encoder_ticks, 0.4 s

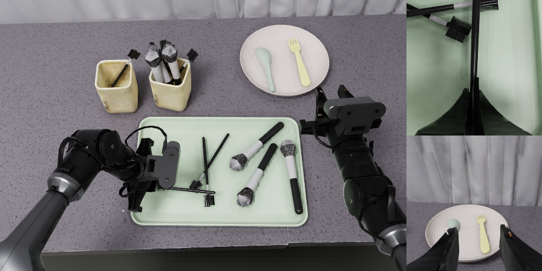R joints 8 83 -53 4 -16 -2, 454 -234 194, 98 11 -16, 11 -99 -2, 36. L joints -19 99 -79 -22 65 88, 327 104 43, 6 -37 -93, -99 12 -11, 4. Camera 8 -2 857, 47 1 -88, 1 -100 -1
2135,2989,1440,2098,1871,2029,36,1832,3179,1151,1798,2783,3044,4

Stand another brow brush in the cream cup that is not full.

2135,2989,1440,2098,1871,2029,36,1824,3115,1030,2027,2708,3104,0
